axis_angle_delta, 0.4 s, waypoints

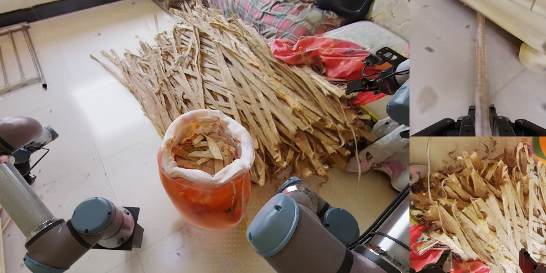R 379 -442 745, 51 1 -86, -4 100 -1, 88. L 226 1043 29, -59 7 -81, 12 99 0, 21. Camera -150 50 1265, 53 0 -85, 5 -100 2

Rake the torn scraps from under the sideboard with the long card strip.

left position: 0.0 -0.1 -0.7; rotation: -0.47 -0.88 0.00 0.7; gripper: 0.0
